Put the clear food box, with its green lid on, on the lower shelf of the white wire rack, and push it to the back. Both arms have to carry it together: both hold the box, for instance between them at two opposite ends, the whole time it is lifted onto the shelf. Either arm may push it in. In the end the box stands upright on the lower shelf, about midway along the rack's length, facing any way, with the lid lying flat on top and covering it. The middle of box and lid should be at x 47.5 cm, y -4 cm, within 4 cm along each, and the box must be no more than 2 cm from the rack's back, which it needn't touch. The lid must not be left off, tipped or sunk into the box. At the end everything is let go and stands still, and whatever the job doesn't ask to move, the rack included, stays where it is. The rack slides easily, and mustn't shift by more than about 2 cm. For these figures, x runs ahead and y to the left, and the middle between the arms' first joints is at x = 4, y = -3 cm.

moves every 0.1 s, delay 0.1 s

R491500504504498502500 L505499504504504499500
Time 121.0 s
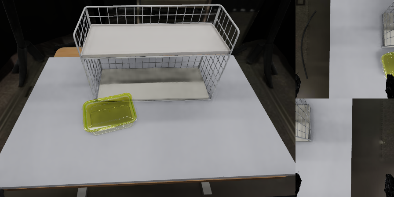C552 R591541328496590544600505499094 L413540323501588547600501496095

R483499507507496505500 L509499508508509499500
R466504506510492507500 L516504507511514498500
R450504503514487509500 L523504505515518497500
R435507499517483509500 L529507501518522496492
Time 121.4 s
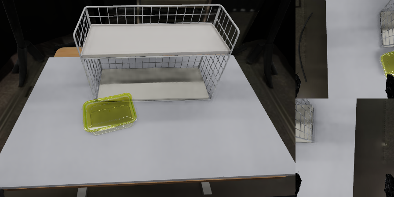C552 R587545329493589545600506504094 L415544324505587548600500490095

R430509500519483510500 L532509500520524495492
R425512502520482511494 L534515498520525494492
R424514504520482512494 L534517498521526494500
R422515506520482513494 L535519497521526494494
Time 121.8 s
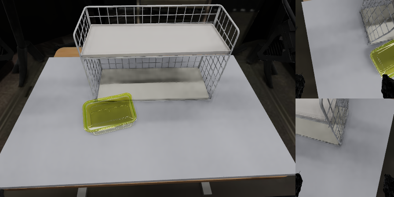C552 R564553325475582552595511528090 L424553321520581555595497470085

R420514507521482514500 L536519496522526494500
R418514505521480515500 L536520494523527494494
R417513504522478516500 L535521493523527494500
R417511502523476517500 L534522492523527494494
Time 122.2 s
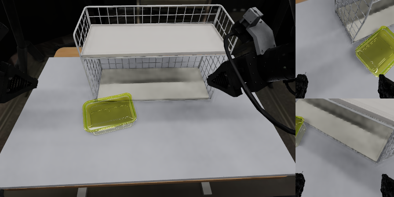C552 R539567320454573550583515554086 L434566316538572558586496449078

R416511501523475517500 L534523491523527494495
R419514500522475517494 L532524490523526494494
R422513498522474518494 L531525489523526493500
R429512497521475518495 L528524489522524493494
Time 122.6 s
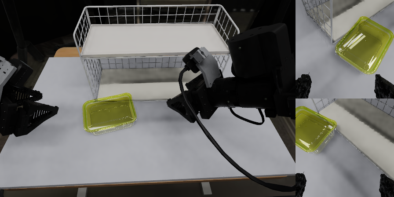C552 R519579317438564546567513573083 L442579312553563557574498433071

R434510495520475518500 L526522489521523494500
R445506495518478516500 L522517491519521494500
R453503495516480515500 L518514493517518494500
R468499497512486511500 L513510494510512495500
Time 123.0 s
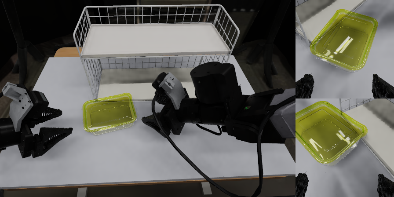C552 R501595316424555536548509587079 L449592307568552551558504419066

R479500498507491508500 L509508494505507495500
R486495497505494506500 L506500496504505496500
R489493496504495505500 L505496497504504496500
R491492495503495504500 L505495498503503496500
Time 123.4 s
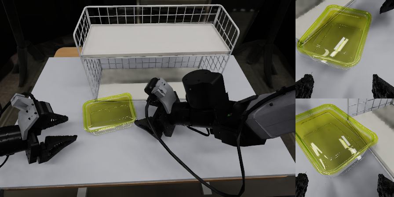C552 R497598316420550534543507590079 L451597306572550549553506416066

R492493494503495504500 L505495497502503496500
R492494494502495503500 L505495497502503496500
R493494494502495503500 L505496496501503495500
R494496494502496502500 L504497496501502496500
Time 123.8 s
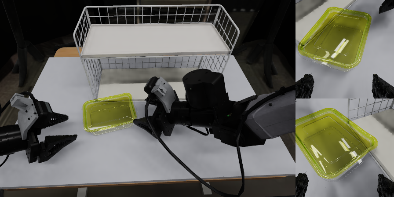C552 R496597316419548534542506591079 L451596306573548549552507415066

R496498496501498502500 L503498497500502497500
R498500498 L502499498
hold
hold
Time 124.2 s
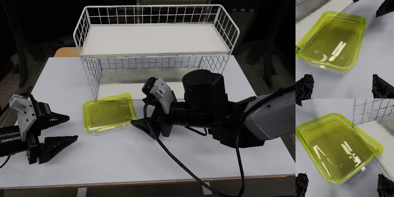C552 R495596315417545532539506592079 L452595305575546548551507414066

hold
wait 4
R499500502501501501500 L498503505501498501500
R497501503502501503500 L497506510502497502500
R494509505502501503500 L498515515504496503500
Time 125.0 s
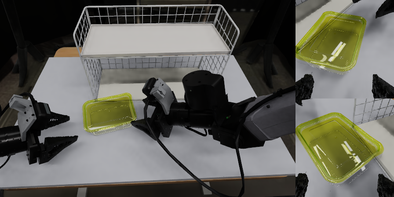C552 R495596315417545533539505592079 L452596305575545548551507414066

R492516507502502503500 L499524517504496503500
R487522507502502502500 L502528519504496503500
R484522508501502502500 L504525523505496503500
R483516509500503501500 L506515526506496504500
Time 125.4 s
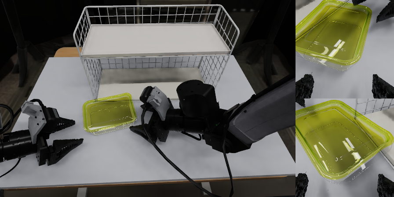C552 R494604315417546532538506592079 L453603306575546547552503414066

R482508512500504500500 L505505528507496504500
R479496514501504502500 L505497528508495503500
R480494513501505501500 L506497524506495502500
R483492511501505502500 L506496519505495502500
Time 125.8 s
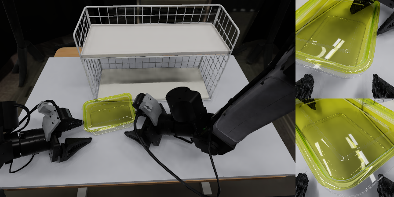C552 R489611315417548530537507593079 L457609310576547545551502414066

R485490509502505503500 L506496515504495502500
R494491507502506503500 L506497510503495503500
R500489505502506503500 L508499505501497504500
R509489499501507504500 L516498502501498504500
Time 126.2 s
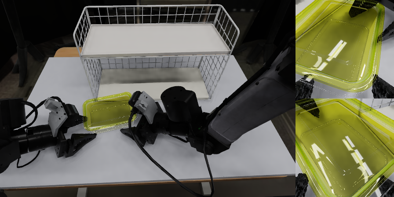C552 R487610317418547533540505591079 L459609313574548547552503415066

R518489493501507503500 L522495502502498504500
R525489490501508503500 L527493503503497503500
R526484491501508503500 L528492507503495503500
R527488492500508501500 L528489511505492501500
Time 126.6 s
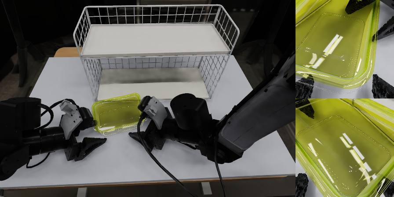C552 R493612314421548537545506589079 L466610310574552542549502413066

R528492493499508499500 L529486514506490499500
R527494495499508498500 L529484518508488497500
R527495496499507497500 L529483520509487495500
R526496498499507497500 L530481523510486494500
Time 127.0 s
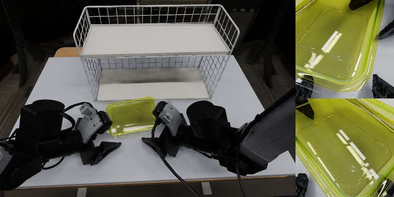C552 R504612310425551542551505586079 L478612308572556541548502413066

R526497500498506497500 L531477525511485492500
R525498501498506497500 L532477525510485491506
R524498500498505497500 L533478525509485490506
R522498500498504497500 L531479523508486490507
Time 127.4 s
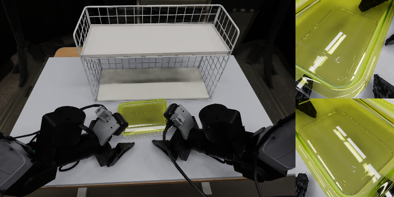C552 R510612308428554544555505583079 L485612308569555547553504416068

R520498501497503497500 L530481520508487490500
R514496502498503497500 L522485514505489493500
R509493502498502498500 L516489509503492496500
R504488501 L510484507503495497500
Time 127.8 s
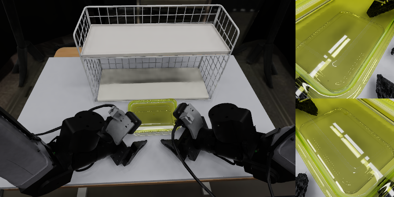C552 R517612309432557547559505580079 L493612310567552553560505420074

R502483501 L508479506503497497500
R498478503501500502500 L508473507504498496500
R496476505503500503500 L510466508506498493500
R496481506502500502500 L510470509506497493500
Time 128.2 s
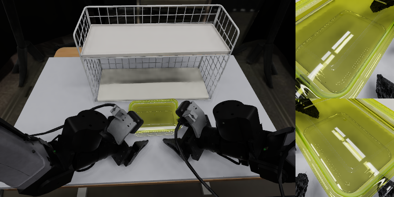C552 R518609308432557546559506580079 L494611310565554553560505420074

R495485507 L510474509506497493500
R495487507 L510477509506497493500
R495487507 L510476510506497493500
R495487507502500502500 L510476511506497493500
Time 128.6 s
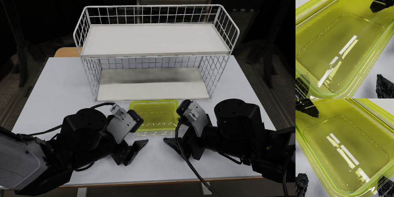C552 R518607307432557546559506580079 L494610310566554553560505420074

R495486507503500503500 L510476510506497493500
R495486507503500503500 L510477510506498493500
R495489504502499502500 L509479508506499494500
R495493502 L509483505505500494500
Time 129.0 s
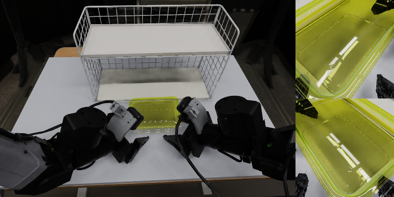C552 R518605309432556547560506579079 L494608311565552556562506422074

R497497500 L508486503504501495500
R497499498 L508488501503502495500
R497499498 L508489501503502496500
R498499498 L508489501503502496500
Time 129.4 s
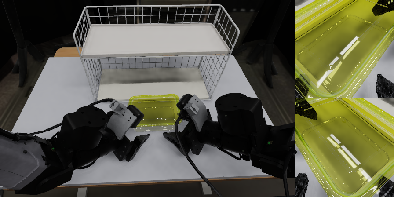C552 R518604310432556548561505579079 L494607312564551558564506423075

R498499499 L507490500503503496500
R498499499 L507491500502503496500
R497499498 L507492499502503497500
R497499498 L506494499501503498500
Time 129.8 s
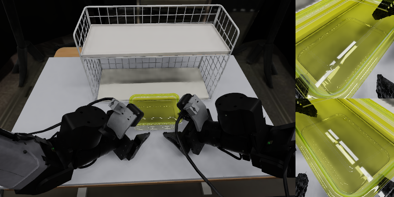C552 R518604310433556548561505579079 L494606312564549559565506424075

R497499498 L506495499501503498500
R497499498 L506495498501503498500
R497499498 L505495499501503498500
R497499498 L505496499501503498500
R497499498 L505496498501503498500
R497499498 L505496498501503498500
R497499498 L505496498501503498500
R497499497 L505496498501503499500
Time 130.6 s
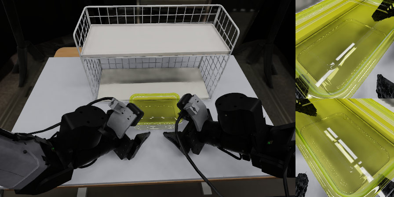C552 R518604310433556549561505579079 L494605312565548559565506424075

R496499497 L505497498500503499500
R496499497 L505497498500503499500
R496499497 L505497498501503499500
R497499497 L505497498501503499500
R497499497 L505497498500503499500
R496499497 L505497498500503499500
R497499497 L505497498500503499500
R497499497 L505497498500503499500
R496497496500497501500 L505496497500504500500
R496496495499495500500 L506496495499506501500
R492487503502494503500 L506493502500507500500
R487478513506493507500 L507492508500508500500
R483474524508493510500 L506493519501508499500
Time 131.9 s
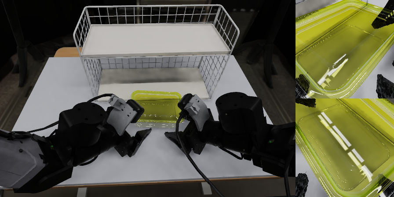C552 R519604311434557549561504579079 L496601314567545560564507424075

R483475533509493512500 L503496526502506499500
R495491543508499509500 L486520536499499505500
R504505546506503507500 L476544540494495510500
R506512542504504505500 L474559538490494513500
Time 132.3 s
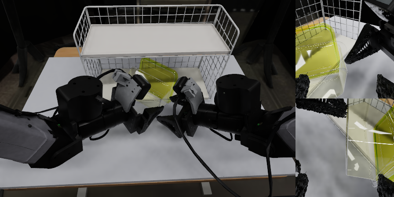C552 R513597318423545546553504585079 L503587322579527556556508417075

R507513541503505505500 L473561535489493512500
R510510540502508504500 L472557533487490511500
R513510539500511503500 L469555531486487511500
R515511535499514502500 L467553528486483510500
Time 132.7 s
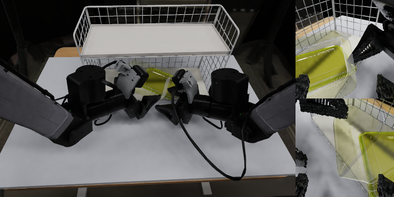C552 R513600332421539548554504584079 L502591336578526557556510418075

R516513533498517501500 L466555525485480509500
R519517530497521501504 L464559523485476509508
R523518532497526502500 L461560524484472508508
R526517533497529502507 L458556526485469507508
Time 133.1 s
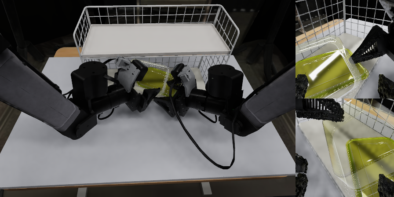C552 R513601338423535553558504581081 L501592342575523562561510421080

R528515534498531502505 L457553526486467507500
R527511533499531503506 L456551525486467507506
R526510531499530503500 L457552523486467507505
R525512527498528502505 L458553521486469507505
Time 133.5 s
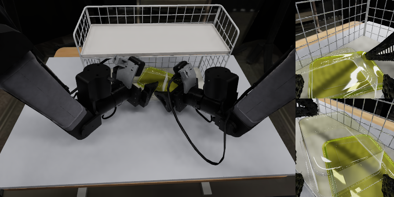C552 R515602346433533567572504570089 L498593349564521574574507433088

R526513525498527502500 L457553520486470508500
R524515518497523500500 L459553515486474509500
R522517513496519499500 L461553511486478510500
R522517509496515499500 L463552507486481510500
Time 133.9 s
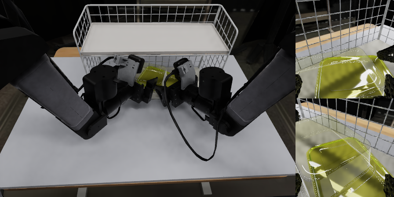C552 R516602351442530576580504560093 L496594353555519581582505443092

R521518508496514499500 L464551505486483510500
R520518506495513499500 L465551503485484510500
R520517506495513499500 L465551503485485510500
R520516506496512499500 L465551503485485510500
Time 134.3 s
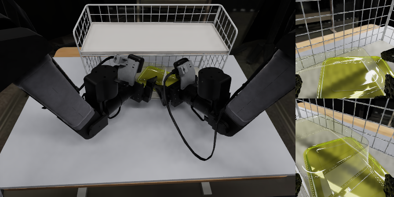C552 R516602352444530577581504558093 L496594353553519582583505445092

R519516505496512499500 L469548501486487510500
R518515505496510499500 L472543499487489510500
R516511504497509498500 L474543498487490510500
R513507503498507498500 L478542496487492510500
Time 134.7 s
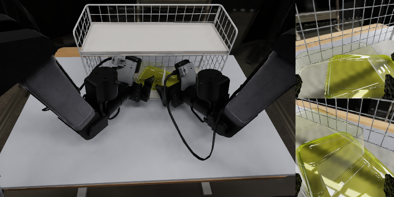C552 R518604353447531579584506554093 L494596355548520585586504450092

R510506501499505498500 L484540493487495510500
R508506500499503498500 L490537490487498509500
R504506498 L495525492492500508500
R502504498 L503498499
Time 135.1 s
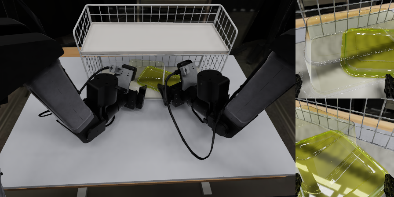C552 R521605354452532582587505549093 L487608354539534586590506457092

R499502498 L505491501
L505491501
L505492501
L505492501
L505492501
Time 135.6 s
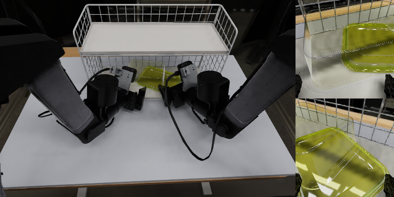C552 R521606353453533582587505548093 L487609354538535585590507457092

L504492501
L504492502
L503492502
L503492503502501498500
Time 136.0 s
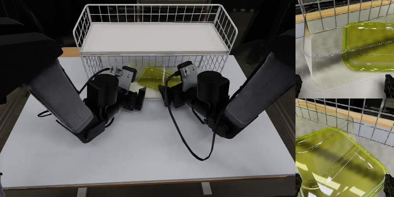C552 R521606353453533582587505548093 L487609354538536585590507457092

L503492502
R502496497 L501488498503500498500
R505492494501500501500 L499484494504500497500
R506489491502501502488 L495482491505498497490
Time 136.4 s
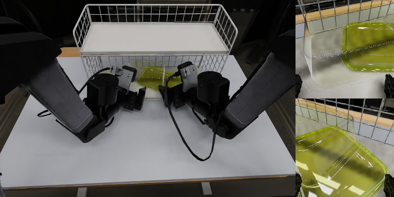C552 R522607353453534582587505548093 L487608354538536585590507457092

R504482491505501504488 L492485487505497497490
R502481492506502504473 L490489486506496497475
R499479493508503505479 L490488489508494496480
R496478497509502505469 L487487494509492495468
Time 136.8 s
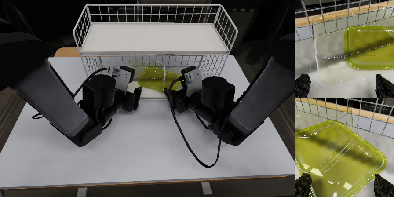C552 R524607349453533582588505548066 L485606350538534586590508458068

R495477500509501505479 L486486498510492495478
R497479507508501505468 L482489501509491495467
R498484509507500504478 L479493502507491496476
R499487512506500504479 L479498504506492497478
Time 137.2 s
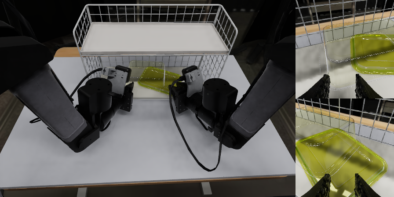C552 R523604348452528583587505549024 L483602350534527590592508463025

R498489514506500504490 L480502505505493498489
R497488517507500504493 L481506508504494498492
R495486519507500504500 L484508510503495499500
R493488519506499503495 L488510513502496500496
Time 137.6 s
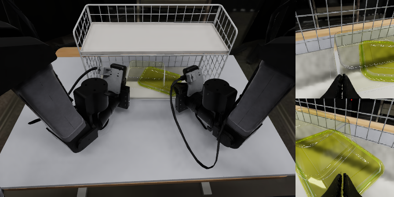C552 R524605350453526584588505547005 L480601351531523592594507467004

R493490518505499502500 L493510517501497500500
R493492519504498502500 L497506524
R493494519503498501500 L499507528
R494492517504499501500 L498508525500499500500
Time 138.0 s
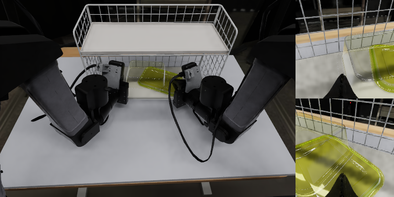C552 R523605355453523585588506547000 L478601357527521594595507471000

R494491515504499501500 L498511520500499500500
R495493510 L499514509
R496494508 L499515503
R497494506 L499515500
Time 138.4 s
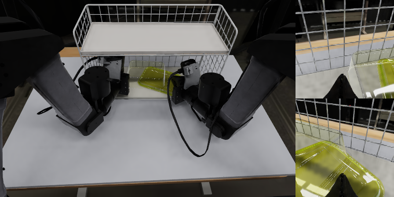C552 R522604357453521586588506546000 L478600364525518595596507473000

R497494506 L499514500
R497494506 L499514500
R497494506 L499514500
R497495505 L499511500
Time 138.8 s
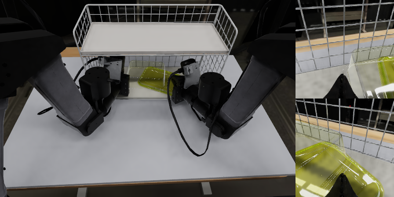C552 R522603358453521586588506547000 L478601364525520595596507473000

R497498503 L499504501
R498499501 L500498501
L500495501
L501495501
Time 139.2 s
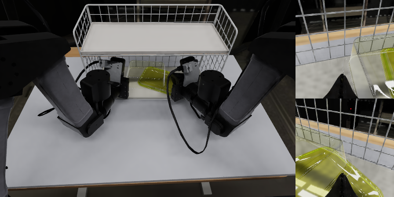C552 R521602359452519586588505548000 L477604363525522594596508472000

L500496501
L500497501
hold
hold
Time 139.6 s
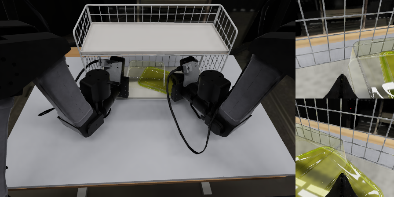C552 R521602359452519586588505548000 L477603364526520594596507472000

hold
hold
hold
R501500498499501500500 L506502500499503501500
R502499496 L512503501499506501500
